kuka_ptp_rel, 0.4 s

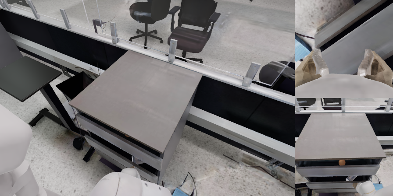R joints -21 37 50 135 -104 29 -33, 374 -156 -394, 38 12 -92, 47 83 30, 86. Camera 127 -383 735, 57 33 -75, 50 -87 0

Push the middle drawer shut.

PTP_REL {A1 1.18, A2 0.44, A3 -1.63, A4 -1.58, A5 -0.08, A6 -0.89, A7 -0.95}
